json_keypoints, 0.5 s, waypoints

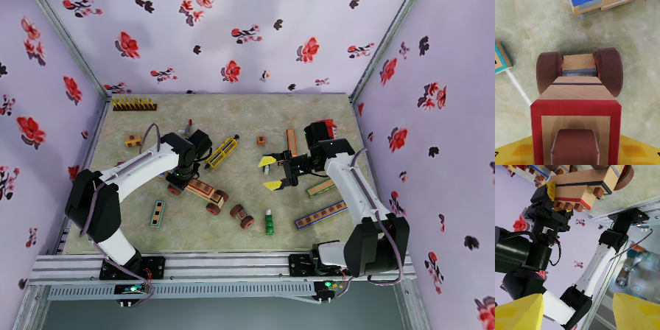R 220 -115 236, -6 92 -38, -86 -24 -44, 48. L 272 153 93, 12 21 -97, 87 -49 1, 31. Camera -121 -44 912, 48 -3 -88, -2 -100 2
{"right": {"points": [226.8, -226.0, 282.5, 249.5, -107.4, 251.4, 190.8, -123.5, 221.3]}, "left": {"points": [257.4, 128.1, 209.9, 294.6, 140.6, 93.6, 249.7, 165.6, 93.3]}}

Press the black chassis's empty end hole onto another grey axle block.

{"right": {"points": [226.8, -226.0, 282.7, 249.5, -107.4, 251.6, 190.8, -123.5, 221.5]}, "left": {"points": [250.8, 117.0, 208.8, 274.7, 137.6, 92.6, 257.1, 147.1, 92.4]}}
